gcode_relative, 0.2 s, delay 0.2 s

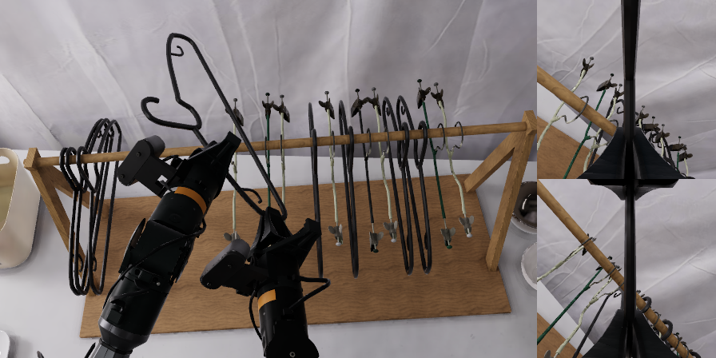R 377 83 420, 97 19 -16, 25 -63 74, 4. L 457 170 466, 92 -7 -39, 26 -63 73, 3. Camera 10 -1 1075, 55 12 -83, 10 -99 -8

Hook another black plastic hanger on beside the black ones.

T1 G91 G1 X0.0 Y0.0 Z0.0 A0.0 B0.0 C0.0 S26.3
T2 G91 G1 X1.0 Y0.1 Z1.5 A0.1 B-0.4 C0.0 S0.0
